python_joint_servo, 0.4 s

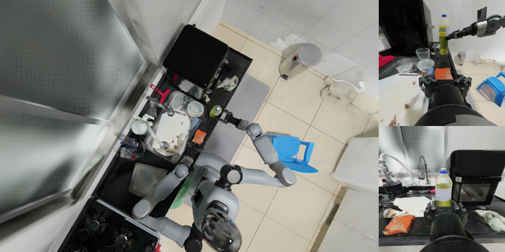R joints -148 66 93 117 61 5 -34, 239 -551 267, 97 -1 -26, 0 -100 1, 53. L joints 160 84 -86 -107 -86 -4 -15, 248 -318 163, 0 -89 -46, -100 0 0, 101. Camera 310 -274 1572, 4 -7 -100, -87 -50 0
right.servo_j([-2.576, 1.154, 1.617, 2.039, 1.070, 0.089, -0.596])
right.gripper.move(0.053)
left.servo_j([2.784, 1.474, -1.507, -1.872, -1.500, -0.068, -0.265])
left.gripper.move(0.101)

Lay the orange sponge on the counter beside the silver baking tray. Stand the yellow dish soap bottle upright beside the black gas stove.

right.gripper.move(0.014)
left.servo_j([2.809, 1.485, -1.488, -1.843, -1.482, -0.082, -0.262])
left.gripper.move(0.102)
